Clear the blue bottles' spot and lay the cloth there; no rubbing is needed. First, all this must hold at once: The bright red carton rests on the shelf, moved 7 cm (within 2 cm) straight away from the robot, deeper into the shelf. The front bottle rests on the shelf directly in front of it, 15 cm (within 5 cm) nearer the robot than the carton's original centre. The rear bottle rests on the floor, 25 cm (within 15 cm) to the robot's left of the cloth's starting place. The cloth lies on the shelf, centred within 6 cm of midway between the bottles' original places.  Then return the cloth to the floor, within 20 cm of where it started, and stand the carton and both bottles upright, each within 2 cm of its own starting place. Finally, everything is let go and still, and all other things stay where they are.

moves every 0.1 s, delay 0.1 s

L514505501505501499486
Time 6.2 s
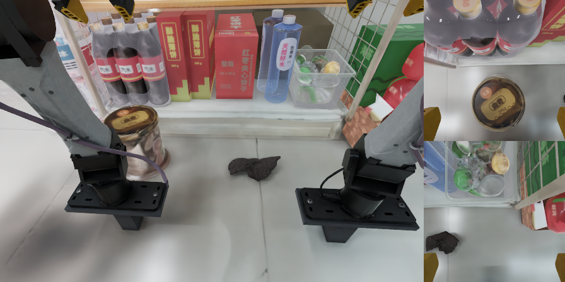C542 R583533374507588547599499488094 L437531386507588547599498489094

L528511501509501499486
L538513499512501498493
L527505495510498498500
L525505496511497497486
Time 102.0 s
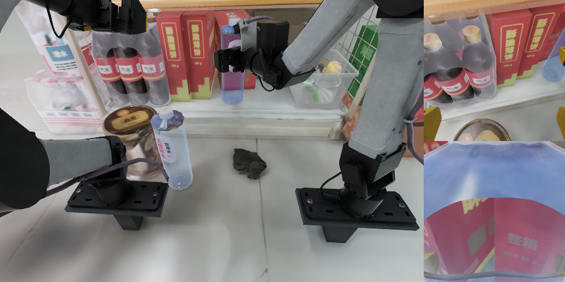C542 R509564417458511590591501542093 L449532377527549583595502468093

hold
R500500500500500500460
R500500500500500500460
R499501499500500500460
R499501499500500500460
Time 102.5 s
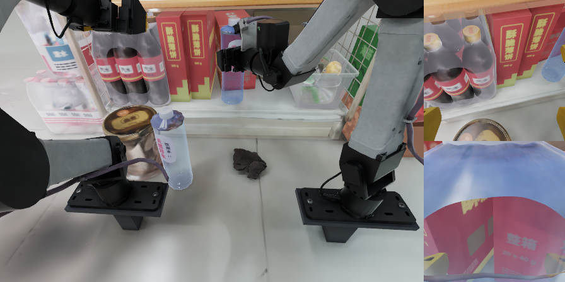C542 R509564417458511590591501542077 L449532377527549583595502468093

R500501499500500500460
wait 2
R500494498502500501490
R501487497505500502490
R501487497504500502490
R501488497504500502490
R501488497504500502490
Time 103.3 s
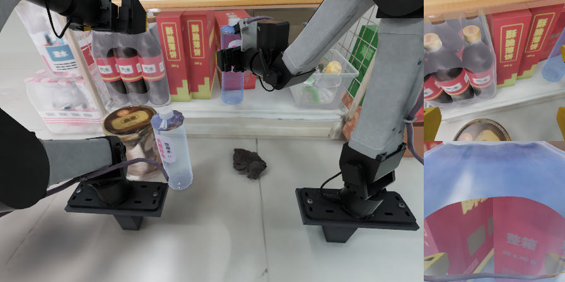C542 R510564417458510590591501542077 L449532377527549583595502468093

R501488497504500502490
R501488497504500502490
R501488497504500502490
R500489498503500502490
R500489498503500501490
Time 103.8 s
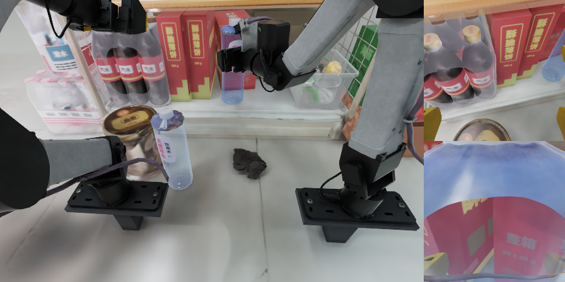C542 R510564417458510590591501542077 L449532377527549583595502468093

R497489484503494501490
R494490469502489501490
R491490465501486501490
R488489462501483501490
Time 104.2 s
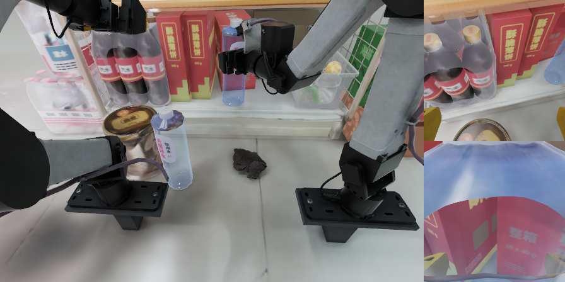C542 R510564412455509589589501545077 L449532377527549583595502468093

R484489458501480501490
R484489460501481501490
R480490459501479502490
R475491456501477502490
